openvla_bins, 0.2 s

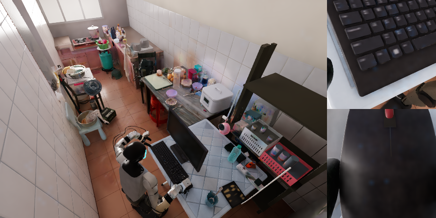R 178 626 1264, 55 32 77, 50 61 -61, 61. L -121 319 1486, 81 52 27, 6 39 -92, 83. Camera 1364, 0 -73 -68

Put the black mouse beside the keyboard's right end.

128 131 131 128 129 128 155 128 128 128 128 128 128 255
